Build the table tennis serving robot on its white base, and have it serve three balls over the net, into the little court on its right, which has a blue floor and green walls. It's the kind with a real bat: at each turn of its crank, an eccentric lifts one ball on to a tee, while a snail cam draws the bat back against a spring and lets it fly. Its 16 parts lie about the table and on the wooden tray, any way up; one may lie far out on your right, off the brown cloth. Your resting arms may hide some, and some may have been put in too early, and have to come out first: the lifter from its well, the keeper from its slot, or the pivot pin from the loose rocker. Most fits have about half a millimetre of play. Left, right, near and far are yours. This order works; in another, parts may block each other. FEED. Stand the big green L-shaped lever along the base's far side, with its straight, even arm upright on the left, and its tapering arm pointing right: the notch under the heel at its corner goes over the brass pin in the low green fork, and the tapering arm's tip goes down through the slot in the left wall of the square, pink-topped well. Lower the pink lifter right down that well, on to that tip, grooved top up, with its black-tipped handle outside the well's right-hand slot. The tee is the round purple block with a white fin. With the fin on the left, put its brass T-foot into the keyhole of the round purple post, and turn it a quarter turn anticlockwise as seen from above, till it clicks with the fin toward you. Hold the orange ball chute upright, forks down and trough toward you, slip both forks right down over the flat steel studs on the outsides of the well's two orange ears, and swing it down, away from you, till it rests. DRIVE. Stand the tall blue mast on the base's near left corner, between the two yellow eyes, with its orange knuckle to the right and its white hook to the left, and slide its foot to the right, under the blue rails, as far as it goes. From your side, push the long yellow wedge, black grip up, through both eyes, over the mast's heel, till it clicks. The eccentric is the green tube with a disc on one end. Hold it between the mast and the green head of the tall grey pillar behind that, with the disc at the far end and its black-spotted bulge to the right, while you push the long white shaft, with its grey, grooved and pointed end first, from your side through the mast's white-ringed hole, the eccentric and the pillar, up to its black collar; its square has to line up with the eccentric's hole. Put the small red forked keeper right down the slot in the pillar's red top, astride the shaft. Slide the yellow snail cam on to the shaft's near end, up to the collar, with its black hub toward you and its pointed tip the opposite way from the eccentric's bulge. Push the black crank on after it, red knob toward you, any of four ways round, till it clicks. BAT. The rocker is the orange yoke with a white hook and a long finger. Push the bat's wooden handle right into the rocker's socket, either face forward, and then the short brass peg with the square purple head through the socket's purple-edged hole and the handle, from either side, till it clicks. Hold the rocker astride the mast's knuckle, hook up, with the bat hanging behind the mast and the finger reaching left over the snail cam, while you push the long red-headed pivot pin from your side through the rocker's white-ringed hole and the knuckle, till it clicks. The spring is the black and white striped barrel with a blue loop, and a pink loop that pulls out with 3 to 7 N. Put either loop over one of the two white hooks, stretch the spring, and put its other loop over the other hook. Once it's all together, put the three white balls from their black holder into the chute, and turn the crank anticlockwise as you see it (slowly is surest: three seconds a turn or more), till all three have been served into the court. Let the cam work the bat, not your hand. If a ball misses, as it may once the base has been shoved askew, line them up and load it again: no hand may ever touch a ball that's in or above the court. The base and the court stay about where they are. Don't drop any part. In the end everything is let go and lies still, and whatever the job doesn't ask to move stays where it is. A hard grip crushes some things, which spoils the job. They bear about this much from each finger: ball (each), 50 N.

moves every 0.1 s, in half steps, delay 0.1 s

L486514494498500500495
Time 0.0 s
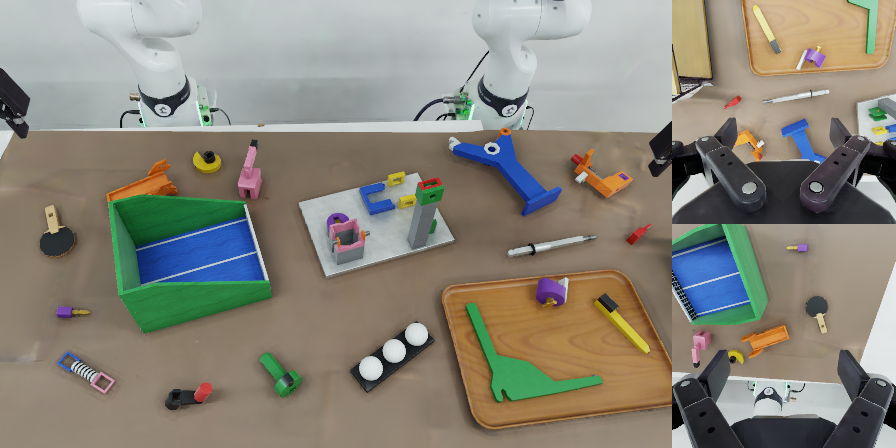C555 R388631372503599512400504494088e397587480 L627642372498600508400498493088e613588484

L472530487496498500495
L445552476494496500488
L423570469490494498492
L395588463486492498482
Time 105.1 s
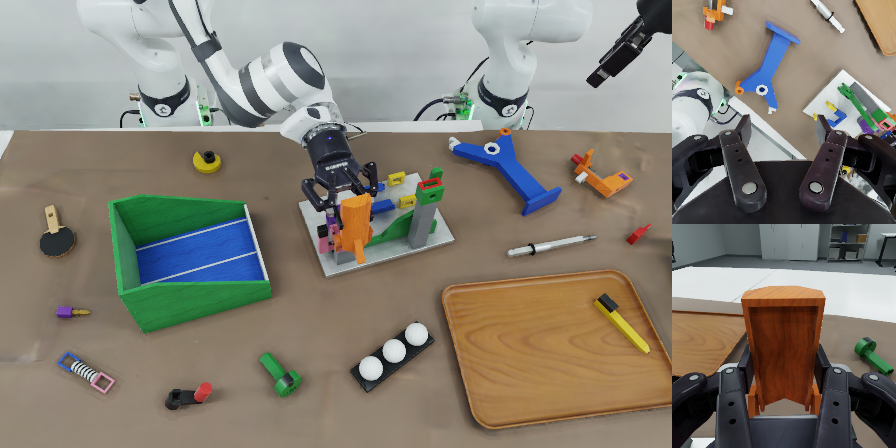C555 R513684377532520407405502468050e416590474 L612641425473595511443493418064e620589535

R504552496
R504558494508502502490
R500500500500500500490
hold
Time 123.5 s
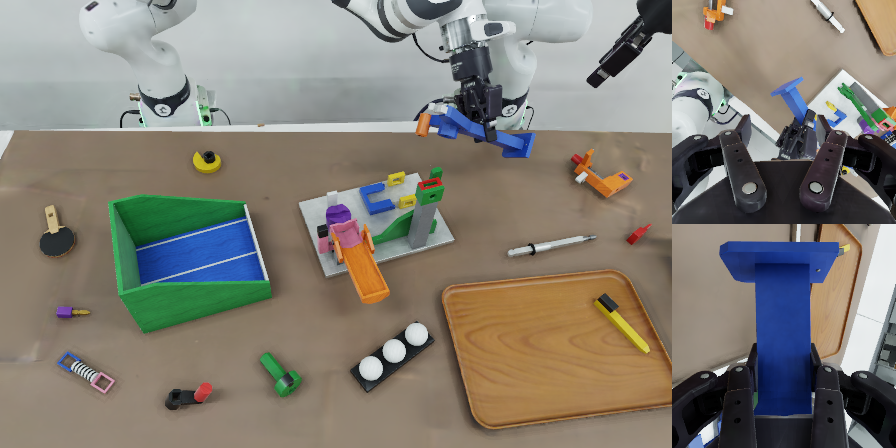C555 R575684428525568431534427441040e444604473 L612641425473595511443493418064e620589535

R432468490454438557490
R430468490454440559490
R432472490454440561490
R434476490456442561490
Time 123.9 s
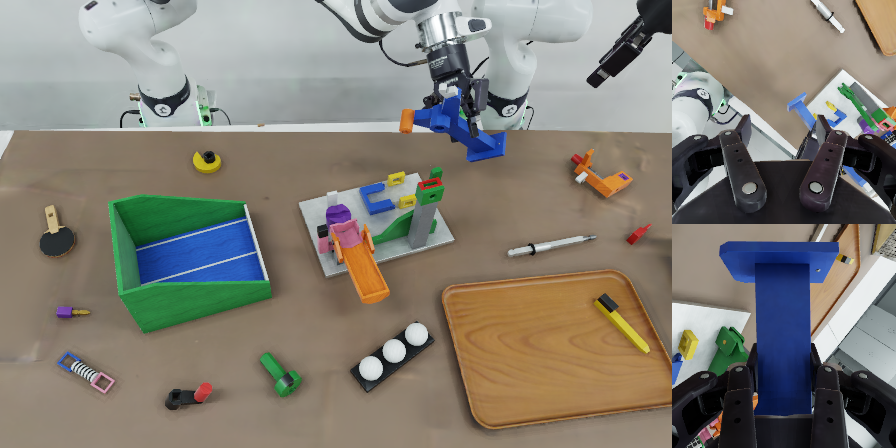C555 R563682426525561425571436471040e437597478 L612641425473596511443493418064e620589535

R436480490458442563490
R438486490460444565490
R442490492460444565490
R452498494464448561490
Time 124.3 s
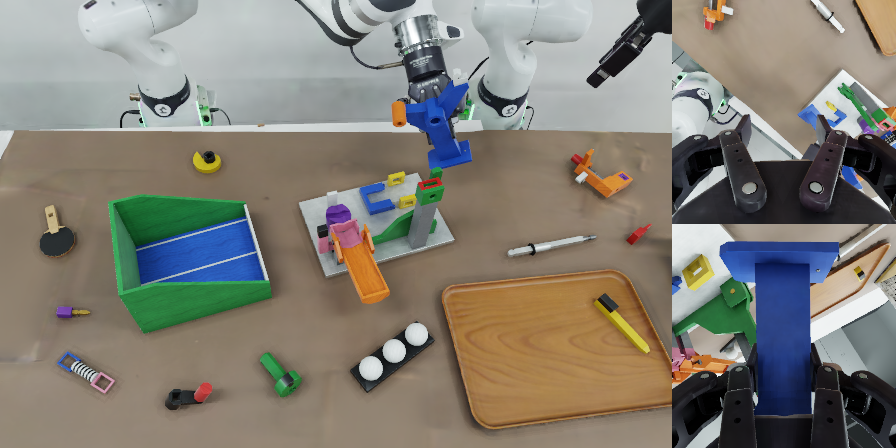C555 R552682424525556421593464503040e431593482 L612641425473596511443493418064e620589535

R462506497466452559490
R478520499472458549490
R492532502479464539490
R504540502485474524490
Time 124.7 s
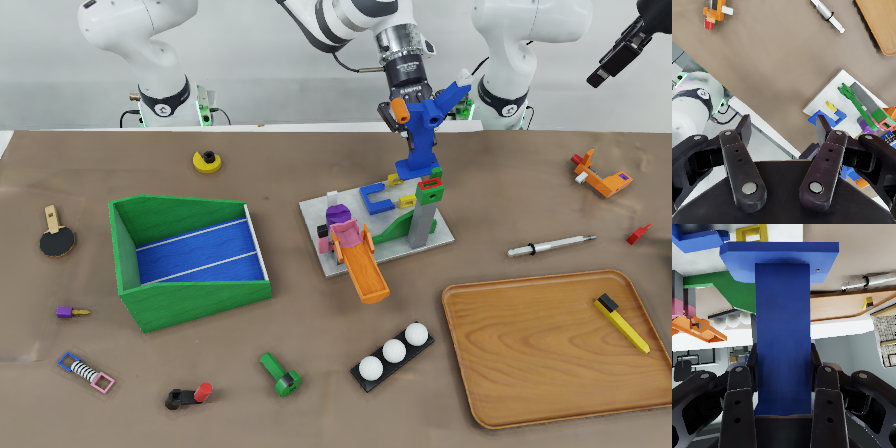C555 R545687423524552418597494525040e429591484 L612641425473596511443493418064e620589535

R514544500492482512490
R524532503494488502490
R530520501498492498490
R532508503498494496490
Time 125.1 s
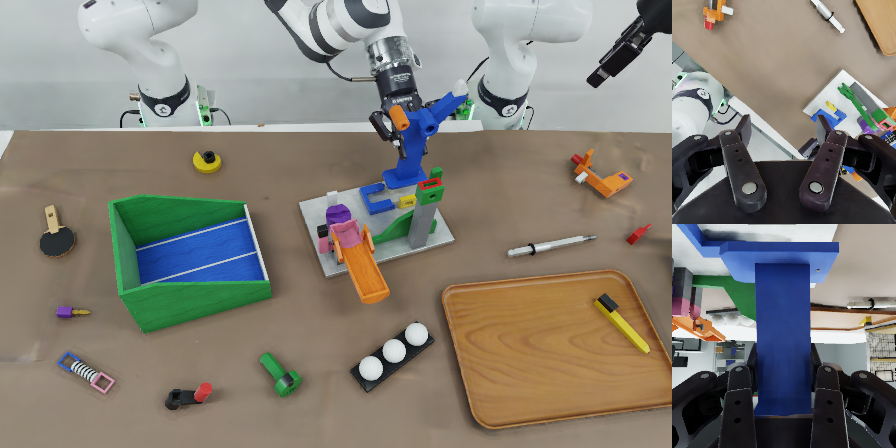C555 R543693423525552418595502530040e429591484 L612641425473596511443493418064e620589535

R534500503498494494490
R534496503496494494490
R534496503496494494490
R530498503498496494490
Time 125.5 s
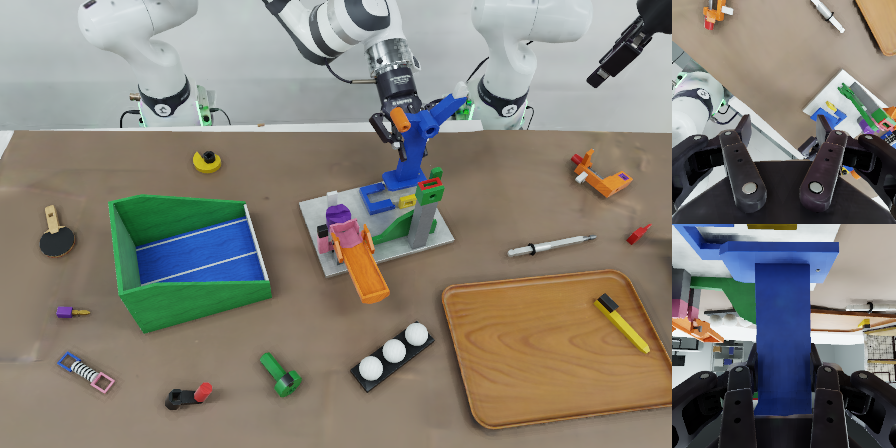C555 R544692424527551418595502532040e430592483 L612641425473596511443493418064e620589535

R524500501
R516502499
R508502498
hold
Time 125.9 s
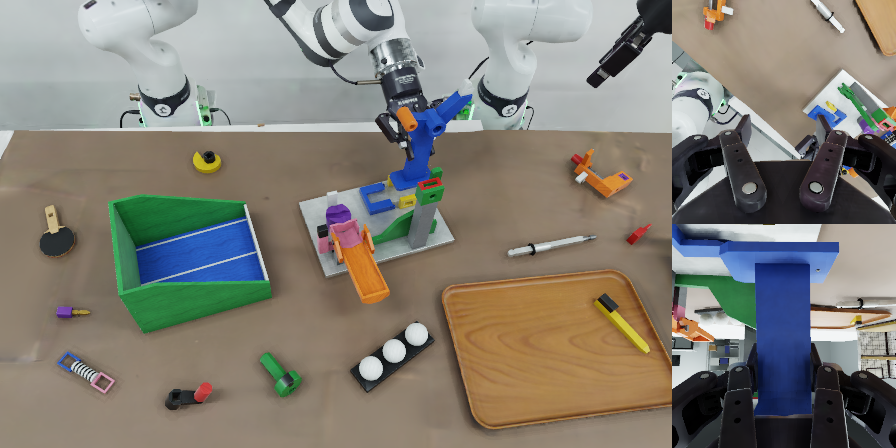C555 R547693424528550418594500533040e431593482 L612641425473596511443493418064e620589535

hold
R496496500
R496496500
R496496500
R496496500
R496496500
R496496500
R496496500
R496496500
R496496500
R496496500
R496496500
R496496500
R496496500
R496502500
R496510498
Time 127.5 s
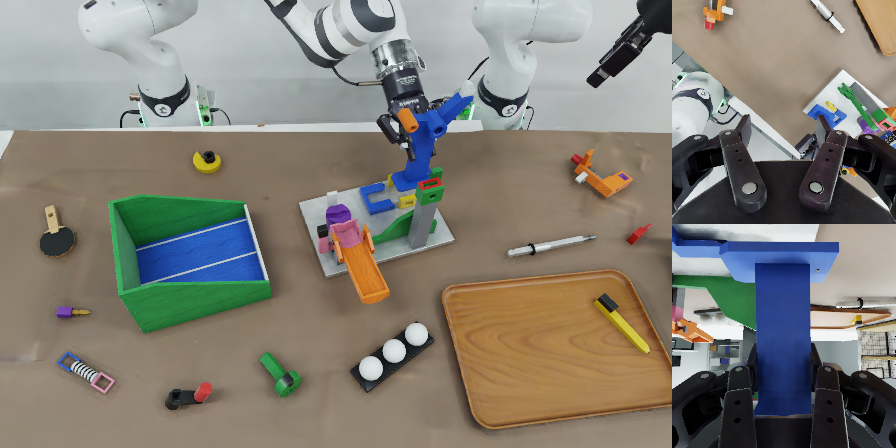C555 R547693424528550418595500533040e431593481 L612641425473596511443493418064e620589535

R496512498502500502490
R498514498
R498516500
R500518502
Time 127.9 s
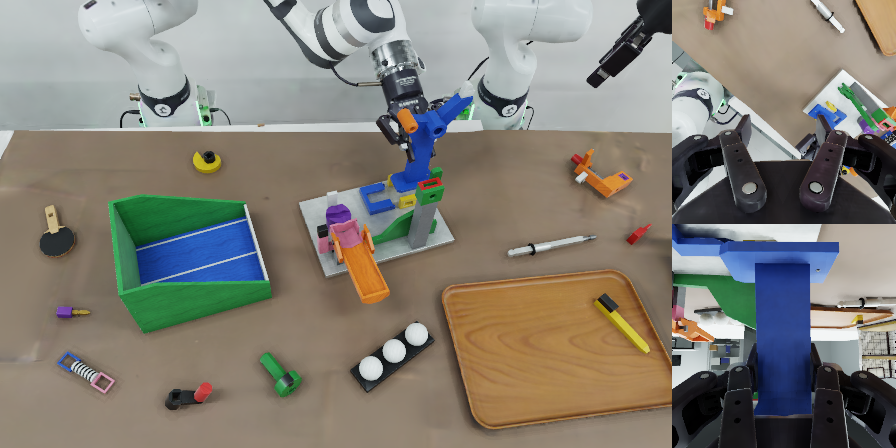C555 R547693423528550418595500532040e431593481 L612641425473596511443493418064e620589535

R500522502
R500524502
R502524502
R502528502
R504530502
R504534502
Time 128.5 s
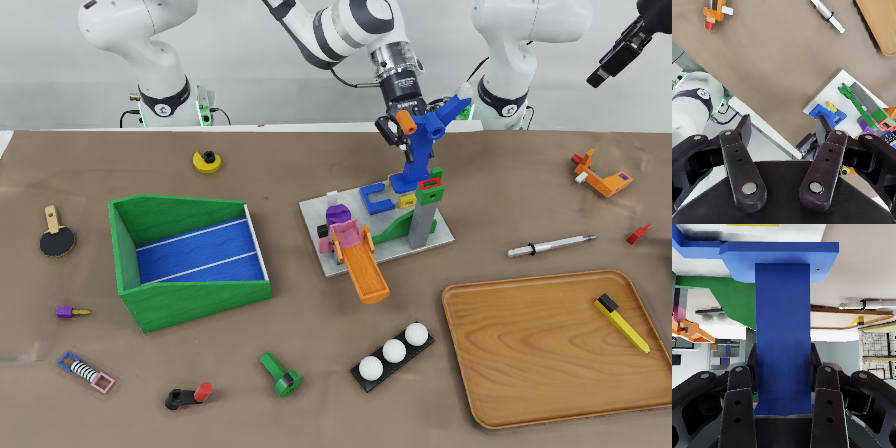C555 R546694423528550418595500533040e432593481 L612641425473596511443493418064e620589535

R506540504
R508538504
R508540504
R508542502
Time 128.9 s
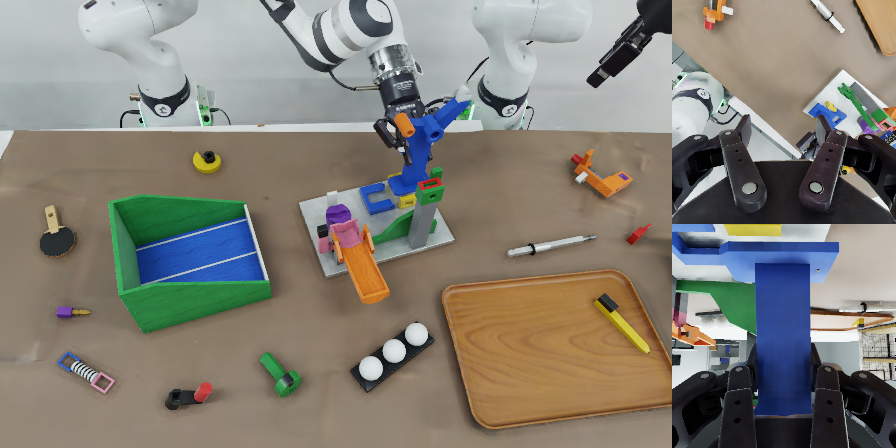C555 R546696423528550418594500533040e432594480 L612641425473596511443493418064e620589535

R508538502
R508540502
R508540502
R510538504
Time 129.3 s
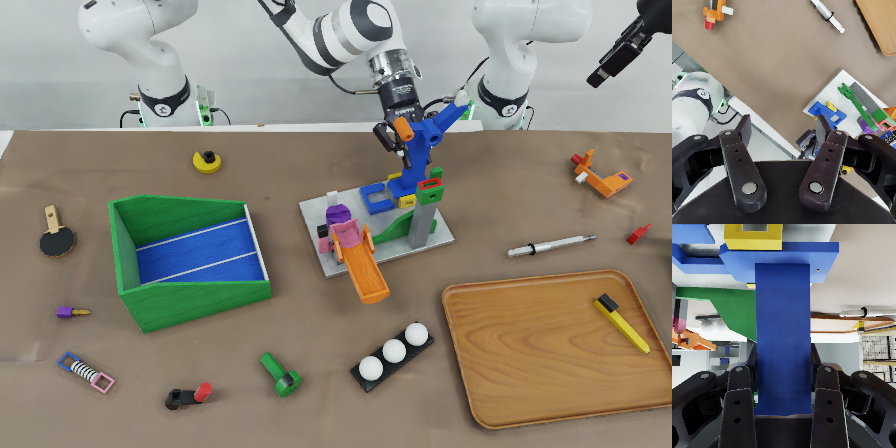C555 R546698423528550418594500533040e433594479 L612641425473596511443493418064e620589535

R510538504
R510540504
R510538502
R510540502
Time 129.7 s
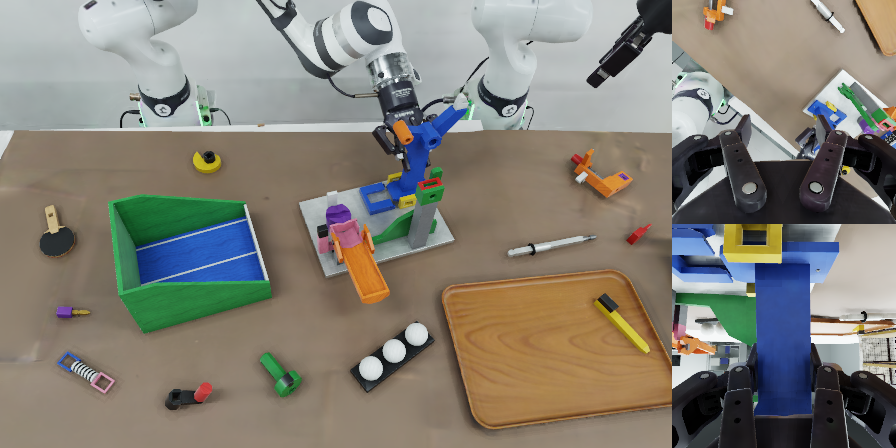C555 R546701423528550418594500533040e434595478 L612641425473596511443493418064e620589535

R510540502
R510538502
R510540502
R510540502
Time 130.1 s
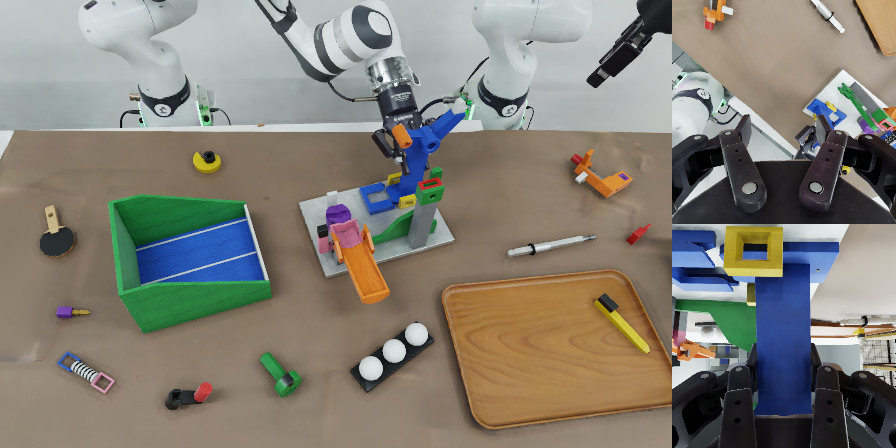C555 R546702423528550418594500533040e435596478 L612641425473596511443493418064e620589535

R510542504
R510542504
R508542504
R508542504
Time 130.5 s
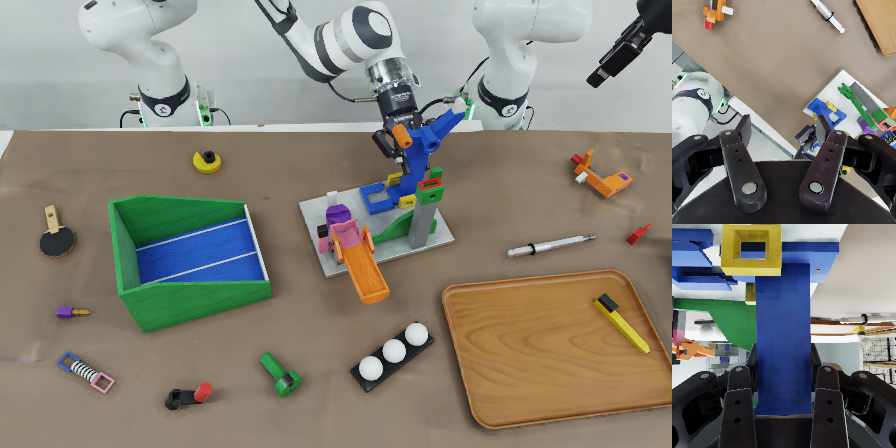C555 R546702423529549417594500533040e435596477 L612641425473596511443493418064e620589535

R508542504
R508542504
R500500500500500500490
R500500500
hold
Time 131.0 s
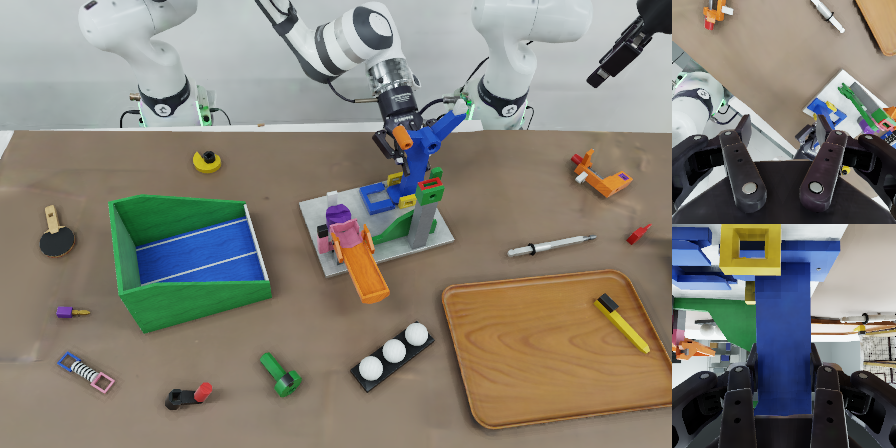C555 R546702422528548417595500532040e436596477 L612641425473596511443493418064e620589535

hold
R494500502
R490502500
R484502499
R478502497
R478502497
R472502495
R466502495
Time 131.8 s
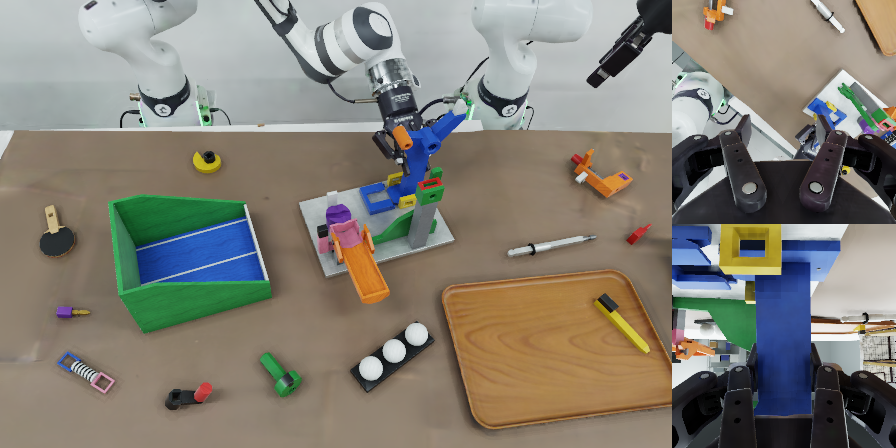C555 R546702422529548417595500533040e435596477 L612641425473596511443493418064e620589535

R464502495
R460502493
R456502493
R458502493
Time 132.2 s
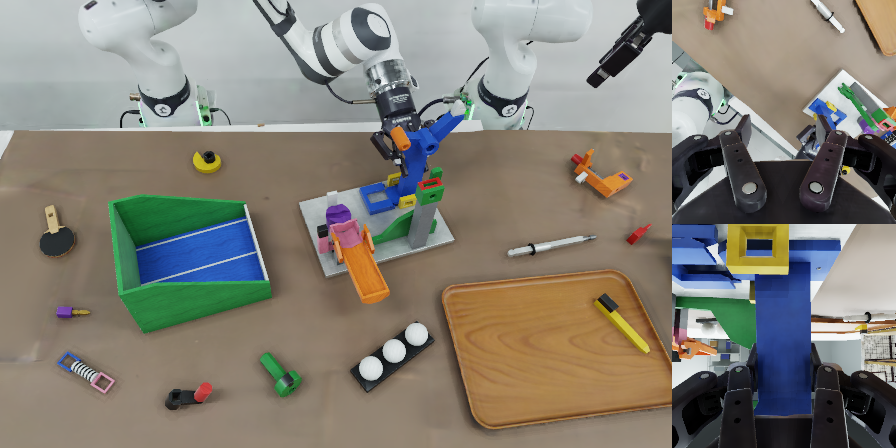C555 R545702422529547417595500533040e435596478 L612641425473596511443493418064e620589535

R456502493
R456502493
R454502492
R452502490
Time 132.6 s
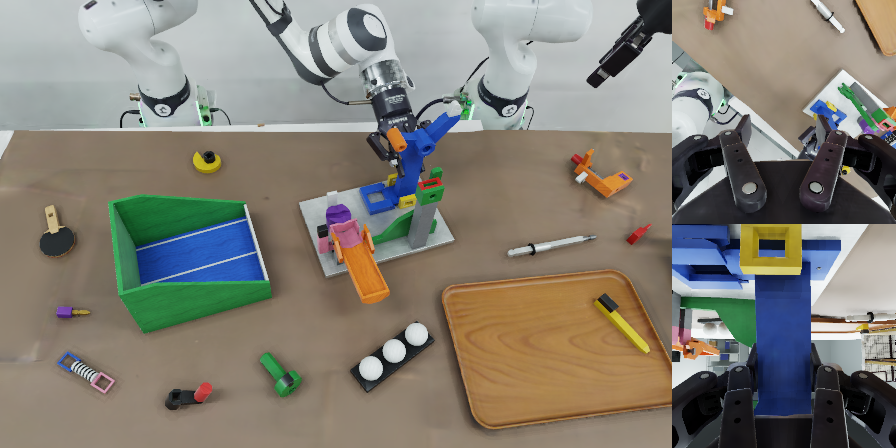C555 R543702421529547417594500533040e434595478 L612641425473596511443493418064e620589535

R448502488
R450502486
R448502484
R448502486
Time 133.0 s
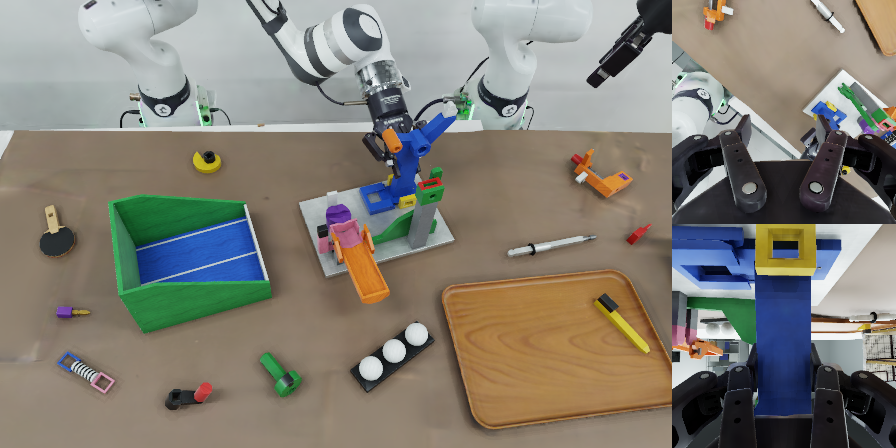C555 R541702421530547417594499534040e432594479 L612641425473596511443493418064e620589535

R448502486
R444504484
R443504482
R500500500500500500490
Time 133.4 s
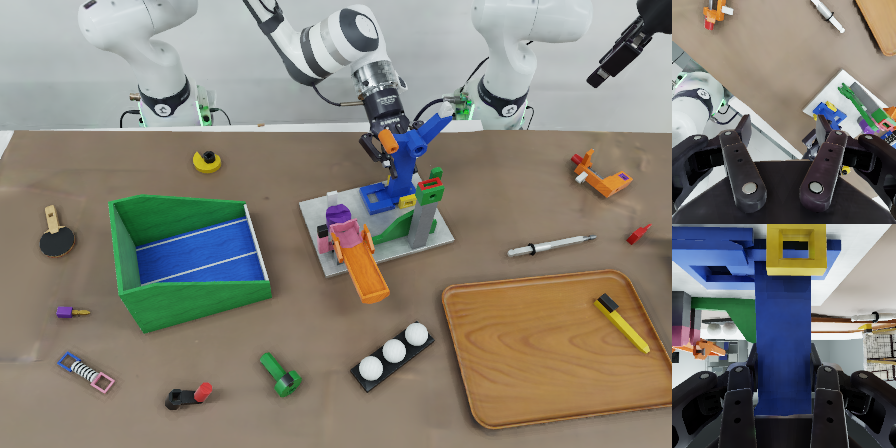C555 R539702420530547417594499534040e431593480 L612641425473596511443493418064e620589535

R500500500
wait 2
R496500498
R490500496
R488500496
R484500493
R478500491
R474498493502502502490
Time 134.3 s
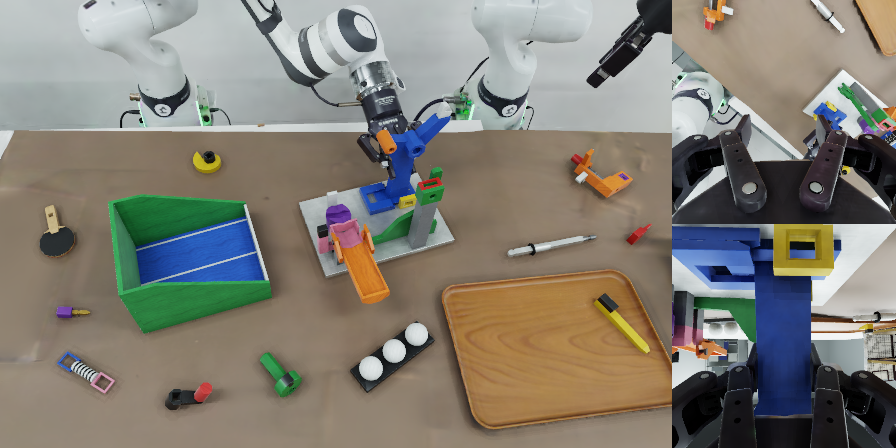C555 R538702420530547417594499534040e431593480 L612641425473596511443493418064e620589535

R468496493502504504490
R462494491502504504490
R460494491502504504490
R454494488502504504490
R450494488
R452494488
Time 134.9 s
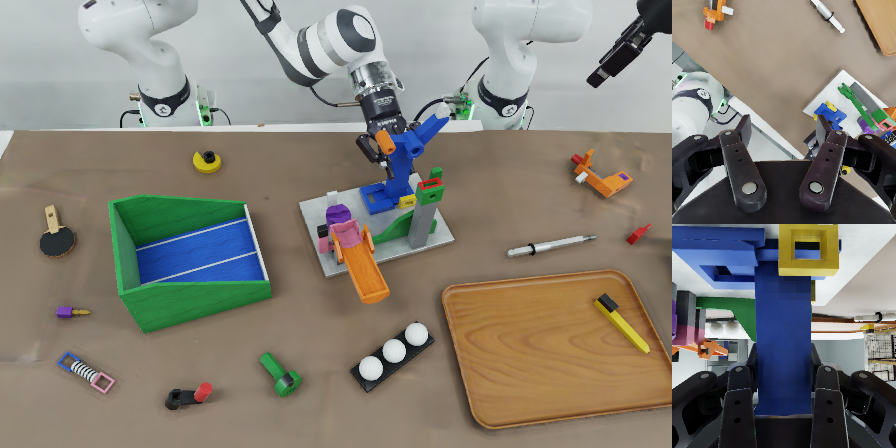C555 R537702420530547417594500534040e430593480 L612641425473596511443493418064e620589535

R448492488
R444492486502504500490
R442492486500506498490
R438492484
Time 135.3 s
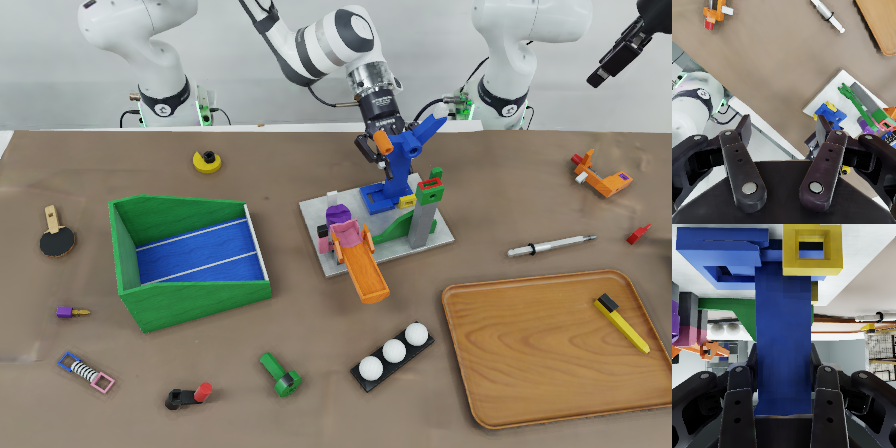C555 R537702420530547417594499534040e430592481 L612641425473596511443493418064e620589535

R436492484
R434492484498510504490
R429492482498516508490
R423492479498518512490
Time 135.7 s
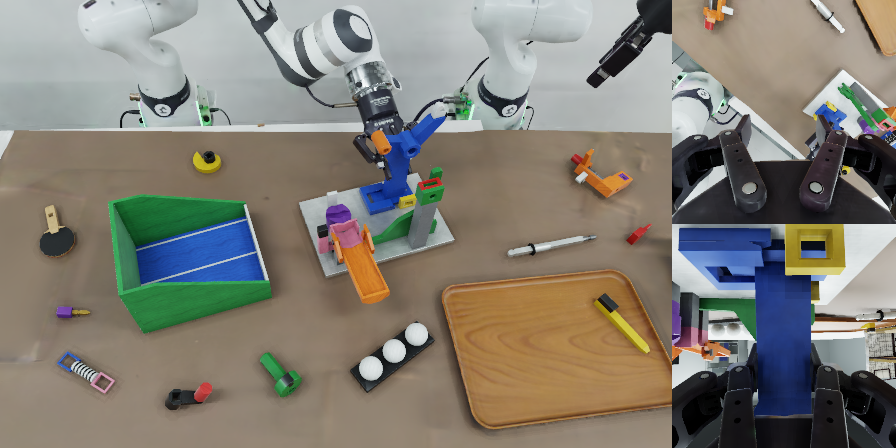C555 R536702420531547417594498534040e430592481 L612641425473596511443493418064e620589535

R421492479496518514490
R500500500500500500490
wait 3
R496498498
R492496494
R490494498
R488492500
R486496502
R486500504
R486504502
R486508500
R486508496
R486506490
R486504488
R486500486
R484496487
R482492489
R480492493
R478492497
R478496499
R476500501
R476504499
R478508497
R478506493
R480504489
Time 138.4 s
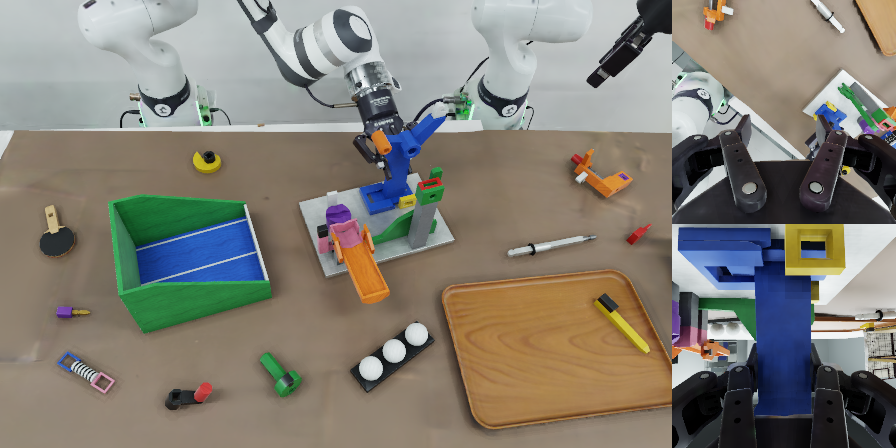C555 R536702420531547417594498535040e430592481 L612641425473596511443493418064e620589535

R478502491
R478500493
R474500491
R468500489
R468500489
R468500489
R468500489
R468500489
R468500489
R468500489
R468500489
R468500489
R484500493
R498500500500500500490
R498500500500500500514
R498500498500500500513
R498500498500500500513
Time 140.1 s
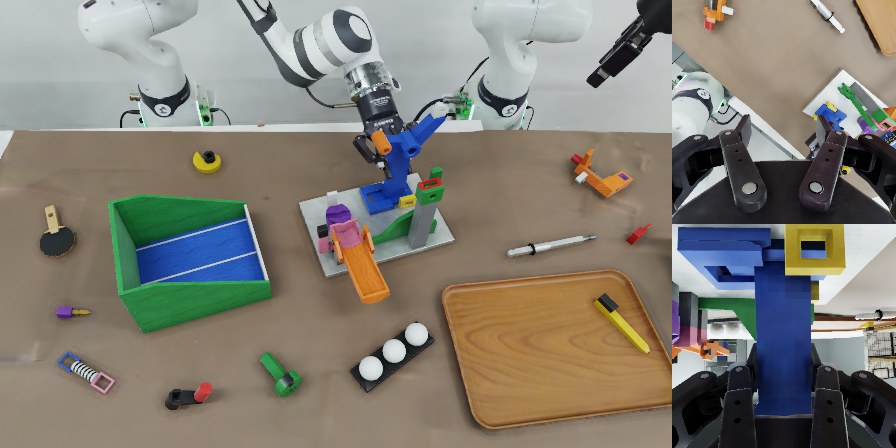C555 R537702420532547417594498535044e430592481 L612641425473596511443493418064e620589535

R498500500500500500509
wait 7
R491492518
R485482536
R476468557
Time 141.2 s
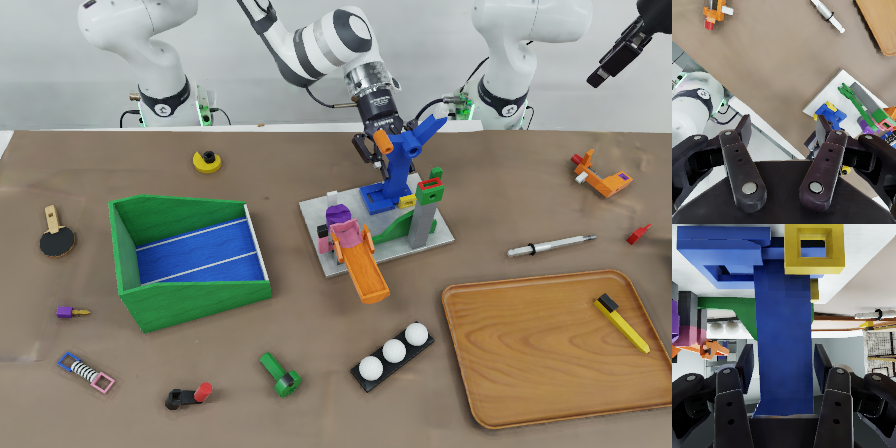C555 R537702421532546418594498535053e429592482 L612641425473596511443493418064e620589535

R462456575
R452458564508512498500
R446464548516522497500
R451470536526532491489
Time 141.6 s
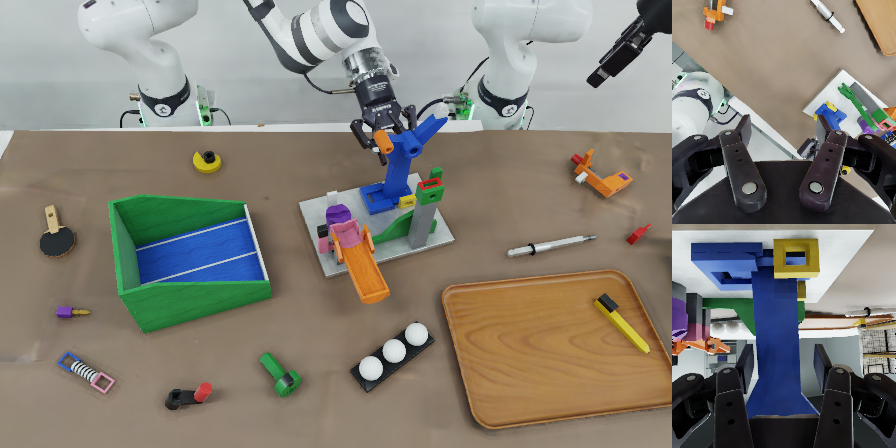C555 R534698429530548418595494531053e426590487 L612641425473596511443493418064e620589535

R457476533536540487489
R475472537547546480479
R495466542553550476490
R527456541557554472477
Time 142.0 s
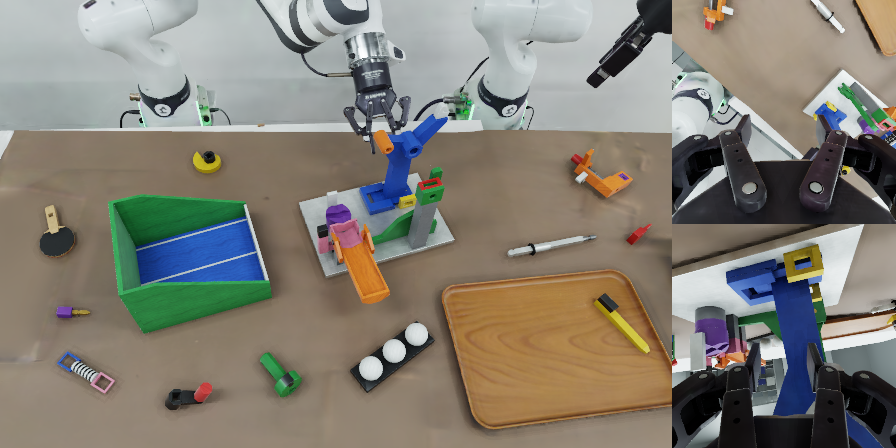C555 R529696433516563424598480504032e423588492 L612641425473596511443493418064e620589535

R551454538557558470486
R577468527551558480472
R593486517546558492484
R602524507536552507482
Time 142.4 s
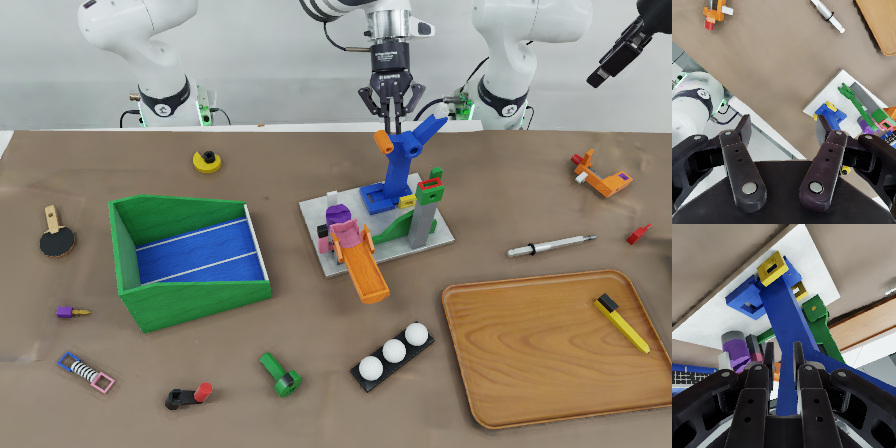C555 R535686435504576436590469470005e426590490 L612641425473596511443493418064e620589535

R608558502527548517500
R598590495515542529500
R588608489507538536500
R569614480493532544500
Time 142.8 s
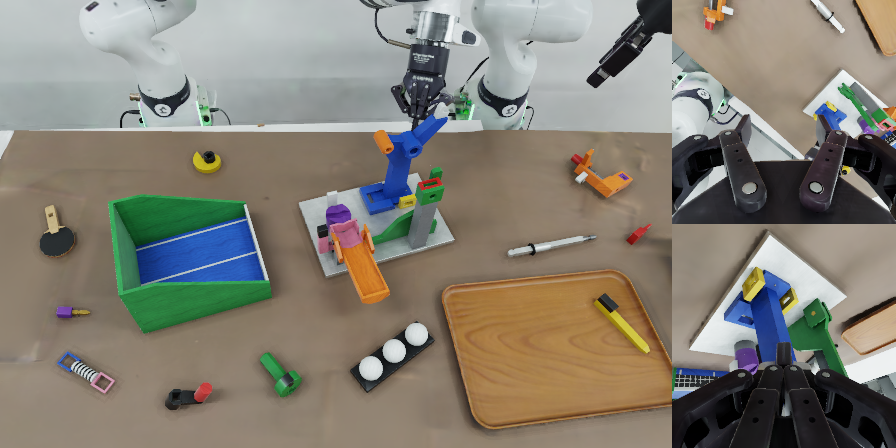C555 R545692434481579442584481448000e444602479 L612641425473596511443493418064e620589535

R553616474484528548500
R533606475483526545500
R517596479483524541500
R503572480487518532500
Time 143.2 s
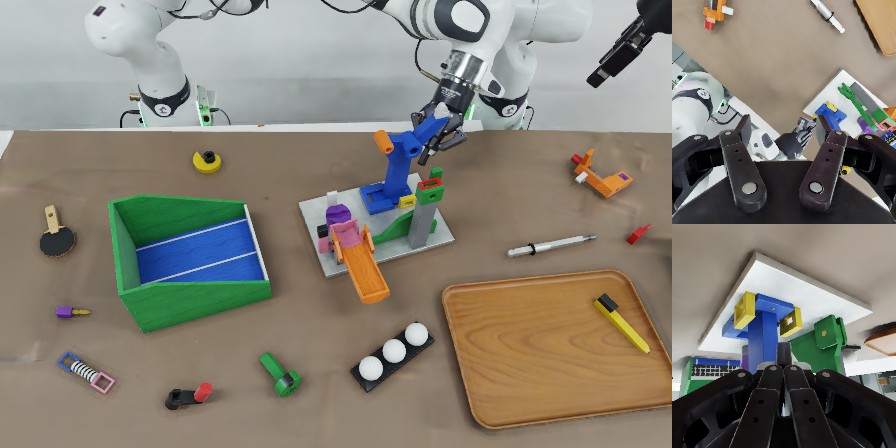C555 R548708429456565438578494438000e464623476 L612641425473596511443493418064e620589535

R491552482491512524500
R483526483498506514500
R476506485502502508500
R484494493
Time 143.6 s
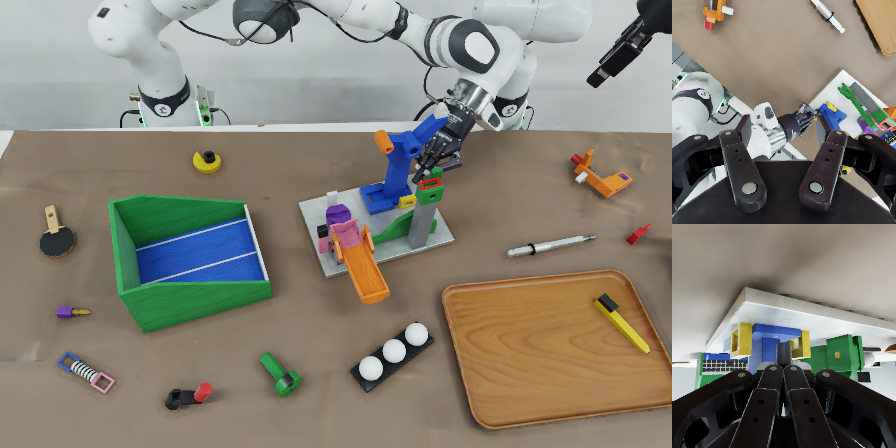C555 R546715426447557438574497433000e472635477 L612641425473596511443493418064e620589535

R488494500
R492494506504496504500
R492494508504496504500
R492494508504496504500
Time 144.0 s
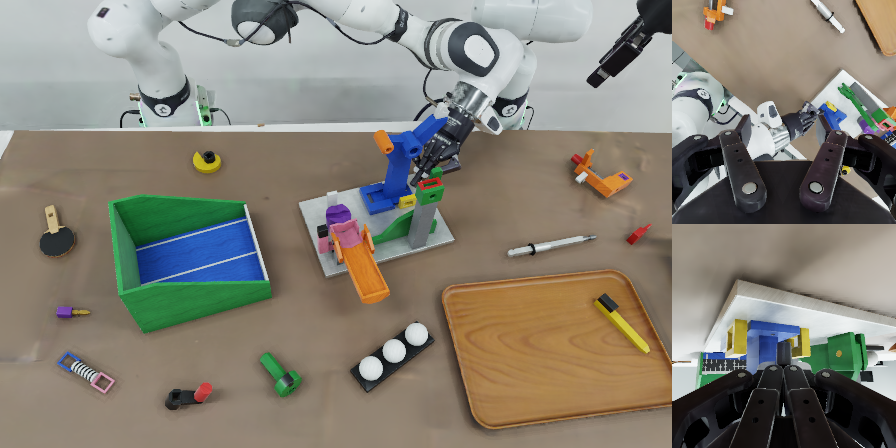C555 R545715425446557438574497433000e471635477 L612641425473596511443493418064e620589535

R494494508504496504500
R494496508504496504500
R494496506504496504500
R496500506
R498502504
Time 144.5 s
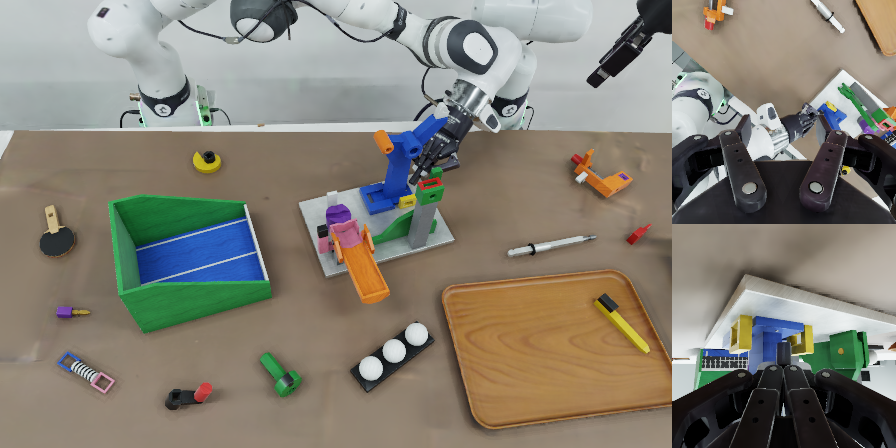C555 R544714426446557437575499434000e471634477 L612641425473596511443493418064e620589535

hold
R500504500
R502504500
R502504500
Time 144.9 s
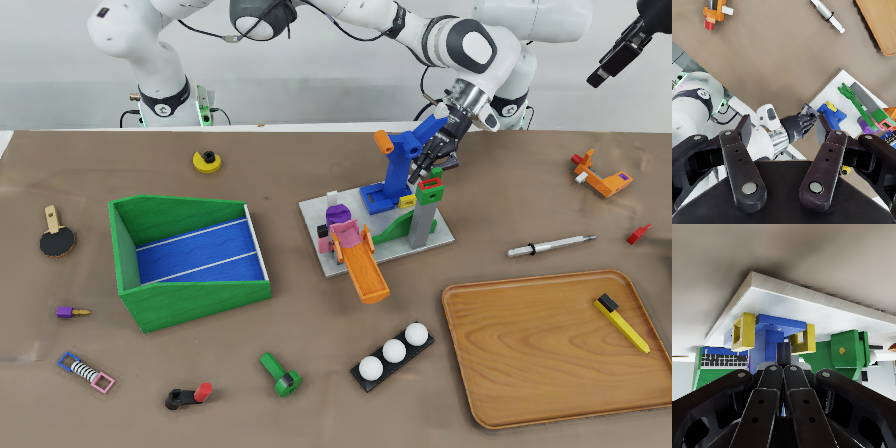C555 R544714426446556438576500435000e471634477 L612641425473596511443493418064e620589535

R502504502
R502504502
R502504504
R504504502
R504502502
R504502500
hold
R498502498
R492502496
R488502494
R484502493
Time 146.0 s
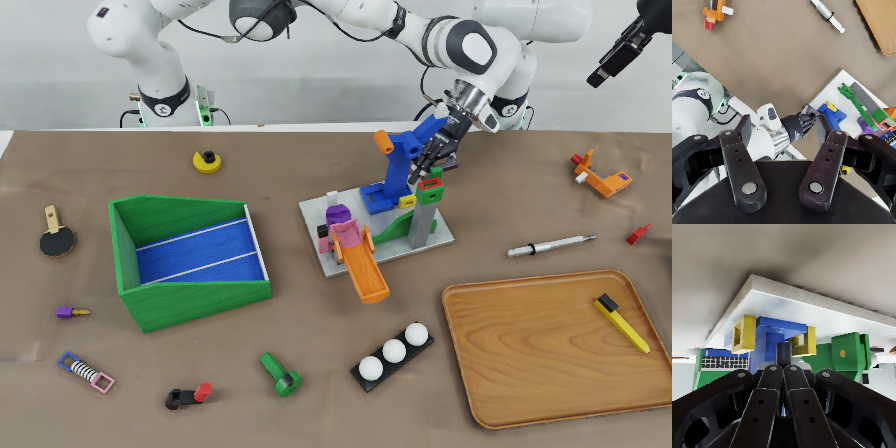C555 R544715425446558438575500434000e470633477 L612641425473596511443493418064e620589535

R480500495
R478498497
R476496497
R474496499
